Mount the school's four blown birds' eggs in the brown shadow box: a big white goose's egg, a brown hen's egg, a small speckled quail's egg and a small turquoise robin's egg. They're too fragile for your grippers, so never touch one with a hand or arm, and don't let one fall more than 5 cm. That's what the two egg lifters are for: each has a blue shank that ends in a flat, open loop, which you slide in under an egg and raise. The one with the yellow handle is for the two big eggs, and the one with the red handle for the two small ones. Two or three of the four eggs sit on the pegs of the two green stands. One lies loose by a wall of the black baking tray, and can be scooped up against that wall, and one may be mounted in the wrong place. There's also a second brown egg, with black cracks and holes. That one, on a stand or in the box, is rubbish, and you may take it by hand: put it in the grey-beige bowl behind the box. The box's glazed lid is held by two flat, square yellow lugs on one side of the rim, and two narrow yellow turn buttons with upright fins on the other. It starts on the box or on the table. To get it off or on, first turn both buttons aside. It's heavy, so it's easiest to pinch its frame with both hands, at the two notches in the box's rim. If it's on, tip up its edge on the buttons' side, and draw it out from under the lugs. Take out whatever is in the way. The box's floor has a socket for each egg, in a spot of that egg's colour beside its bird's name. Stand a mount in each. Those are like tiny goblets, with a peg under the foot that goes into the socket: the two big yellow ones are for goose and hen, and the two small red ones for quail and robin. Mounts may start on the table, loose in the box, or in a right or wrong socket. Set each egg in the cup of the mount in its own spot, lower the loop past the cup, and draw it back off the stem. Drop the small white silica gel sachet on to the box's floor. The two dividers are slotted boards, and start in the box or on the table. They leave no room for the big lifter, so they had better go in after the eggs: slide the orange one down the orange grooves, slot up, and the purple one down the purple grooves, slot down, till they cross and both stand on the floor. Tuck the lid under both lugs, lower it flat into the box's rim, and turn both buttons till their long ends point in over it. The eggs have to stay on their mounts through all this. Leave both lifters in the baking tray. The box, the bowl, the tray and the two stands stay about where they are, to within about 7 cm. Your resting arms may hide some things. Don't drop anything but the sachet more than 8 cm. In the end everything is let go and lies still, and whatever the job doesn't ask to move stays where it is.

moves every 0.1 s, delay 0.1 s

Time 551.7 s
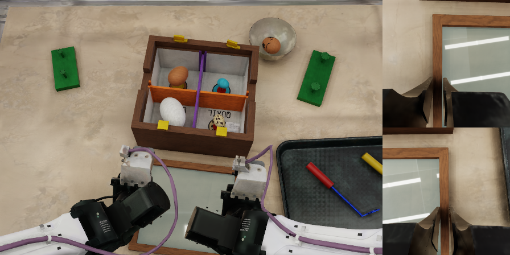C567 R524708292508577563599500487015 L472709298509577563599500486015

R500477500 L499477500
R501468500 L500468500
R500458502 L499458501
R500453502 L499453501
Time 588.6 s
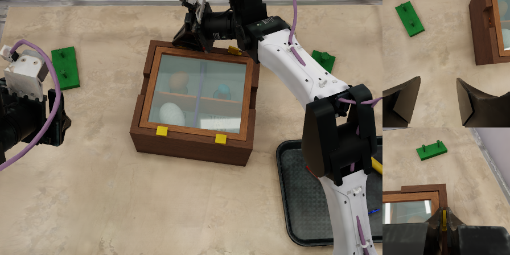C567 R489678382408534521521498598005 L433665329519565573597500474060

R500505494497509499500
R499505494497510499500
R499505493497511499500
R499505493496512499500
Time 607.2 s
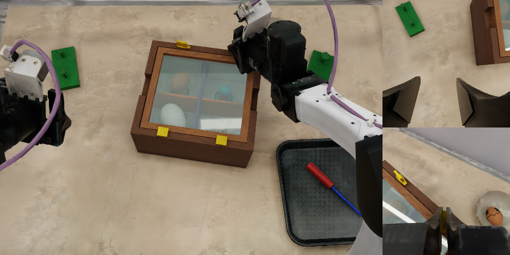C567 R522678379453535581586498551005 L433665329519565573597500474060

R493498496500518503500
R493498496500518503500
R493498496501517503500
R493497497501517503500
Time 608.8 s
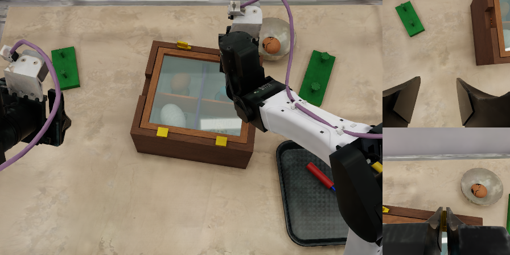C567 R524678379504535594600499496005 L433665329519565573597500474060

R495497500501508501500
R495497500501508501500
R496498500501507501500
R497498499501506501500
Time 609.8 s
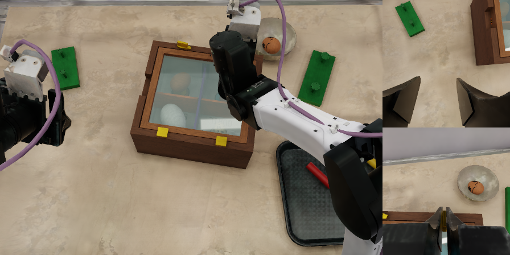C567 R524678379512535593599500487005 L433665329519565573597500474060

R497498499
R497498499
R497498499
R497499499
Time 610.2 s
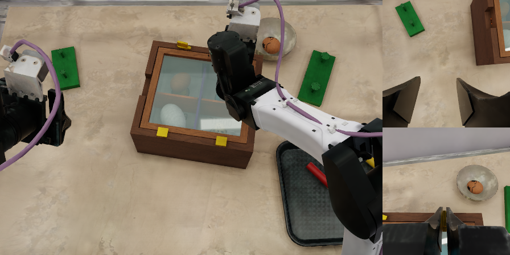C567 R524678379514535593599500485005 L433665329519565573597500474060

R497498499
R497498499500500500517
R497498499500500500517
R498498500501500500514
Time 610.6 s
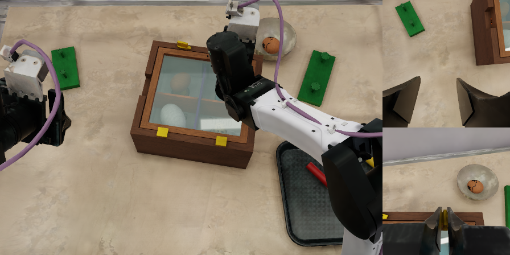C567 R523679378513535593599500486014 L433665329519565573597500474060

R504498503
R505498504
R505498504
R504498504
R504498503
R502498503
R502498503
R502498503
R502498502
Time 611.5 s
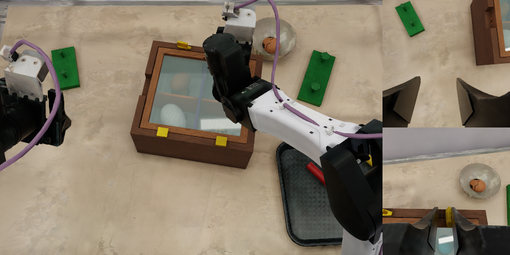C567 R522679378513535593599500486021 L433665329519565573597500474060

R500498502
R499498501
R498498501
R499497500
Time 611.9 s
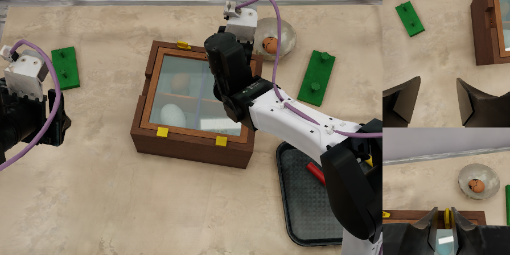C567 R523679378513535593599500486021 L433665329519565573597500474060

R499498500
R499498500
hold
hold
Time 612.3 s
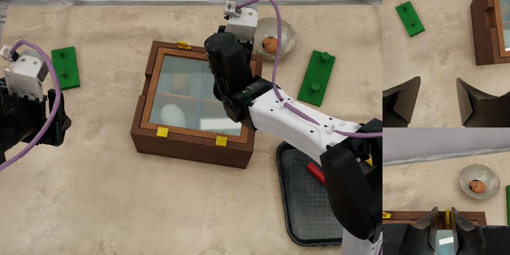C567 R523678379513534593599501486021 L433665329519565573597500474060

hold
R501490500
R501481500
R501469500
R501460498
R499461497499495499500
R497462497499490500500
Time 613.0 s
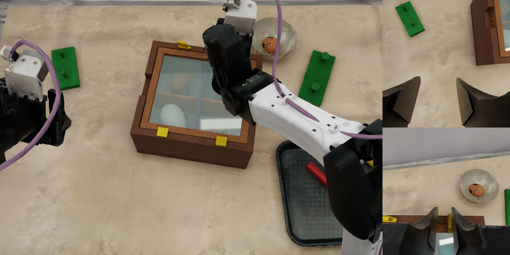C567 R522673380513534593599500486022 L433665329519565573597500474060

R491470496499482500500
R484478497500476500500
R478484497500471500500
R474488496500469500500
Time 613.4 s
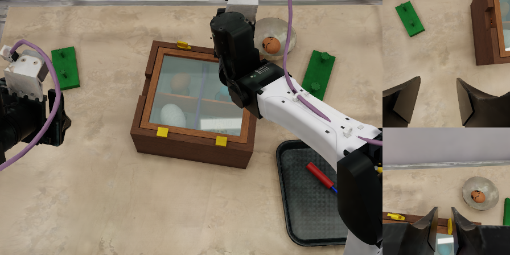C567 R520668381502535594600499498022 L433665329519565573597500474060

R471490495501467501500
R471490494501467501500
R471490493501466501500
R470491493501466501500
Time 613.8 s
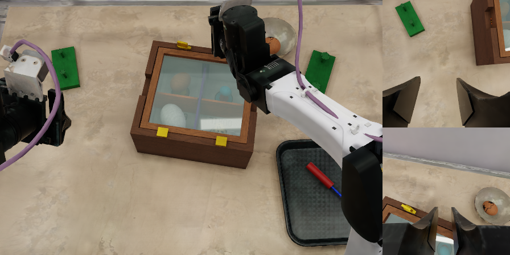C567 R515667382478536591597499524022 L433665329519565573597500474060

R469491493502466502500
R467490494502466502500
R466491496502466502500
R465495496501465501500
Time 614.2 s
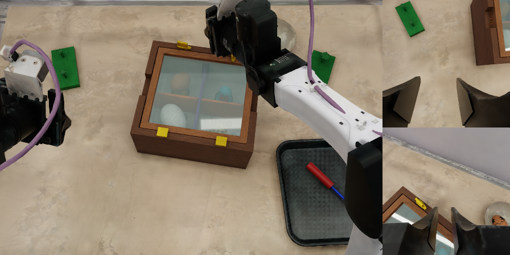C567 R509666382454535582587499549022 L433665329519565573597500474060

R467501494500465500500
R469504490498465499500
R470505488497465499500
R471505487497465500500
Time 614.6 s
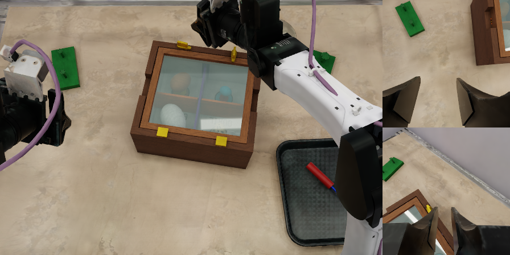C567 R501664384433533567570497571022 L433665329519565573597500474060

R471505486497465500500
R472508484496465499500
R476513483496469499500
R482517481495474499500
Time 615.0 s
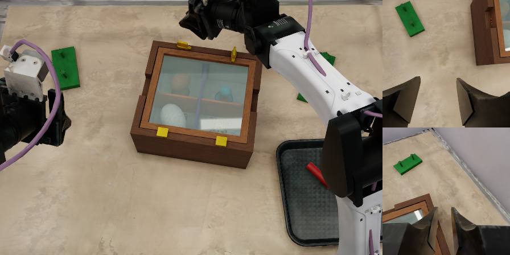C567 R494663386418533547548495588022 L433665329519565573597500474060

R487520480494479499500
R492518482494485500500
R495514485495489501500
R497512486495492501500
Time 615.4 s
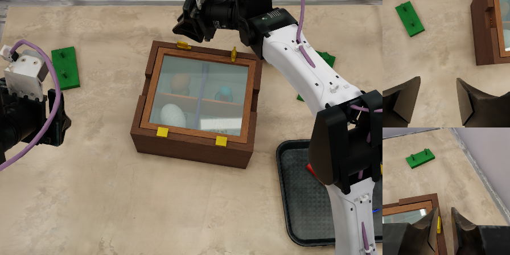C567 R490668384412535533534495594022 L433665329519565573597500474060

R497513488496494501500
R498515489495495501500
R498516489495495501500
R498516489495495501500
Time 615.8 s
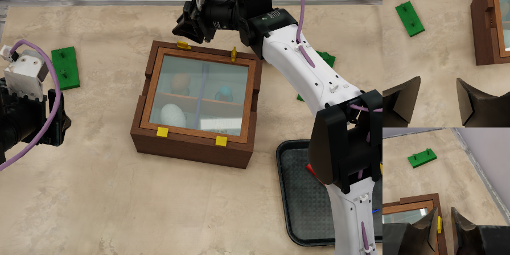C567 R490668384412534532532495595022 L433665329519565573597500474060

R498516488494495501500
R498516488494495501500
R498516488494495501500
R498516488494495501500
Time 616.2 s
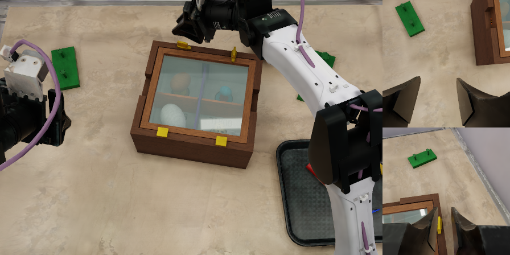C567 R490668384411534531531495595022 L433665329519565573597500474060

R499514490495496500500
R500508494497497500500
R500503497
R500500498
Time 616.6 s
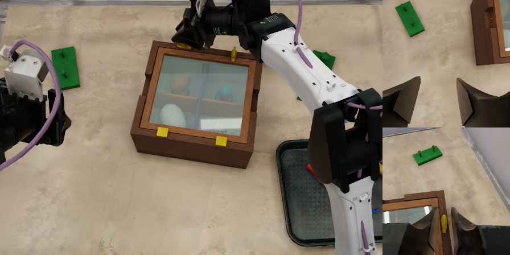C567 R490672382410534527528499596022 L433665329519565573597500474060

hold
hold
hold
hold
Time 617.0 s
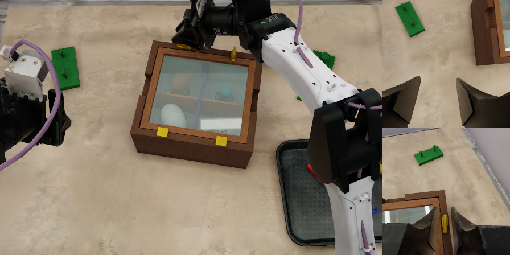C567 R490672381410534526527499596022 L433665329519565573597500474060

hold
hold
hold
R501498501
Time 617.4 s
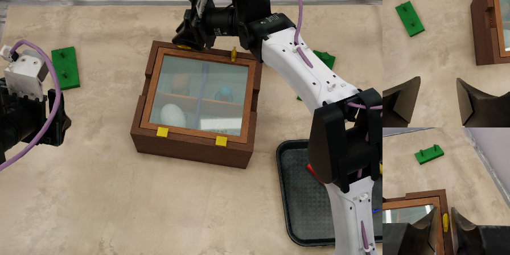C567 R490672381410535526527500596022 L433665329519565573597500474060

R501498501
R501502501
R501507501
R502510501
R502512501500501500500
R502511502
R502509504
R502509504
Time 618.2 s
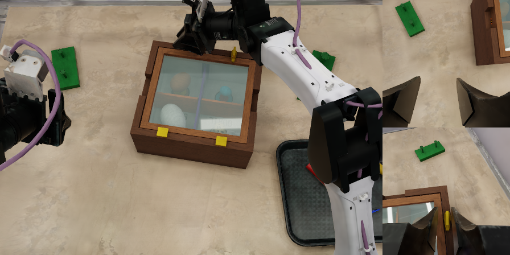C567 R490676380410536525527501596022 L433665329519565573597500474060

R502509504
R502509503
R502506503
R501504503
